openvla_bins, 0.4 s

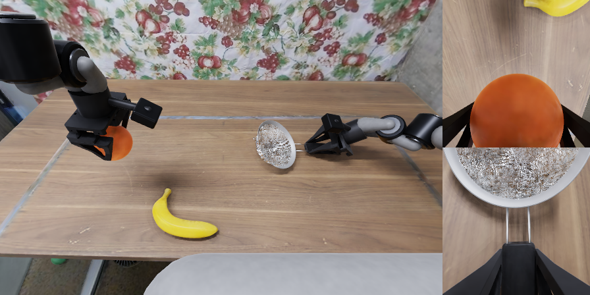R 265 -1 641, -72 36 59, -6 -89 45, 30. L -222 -10 449, -6 66 75, -8 75 -66, 70. Base. Camera 486, -1 -69 -72

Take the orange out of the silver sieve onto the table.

128 128 128 128 128 128 66 47 151 125 126 109 100 167 128 128 128
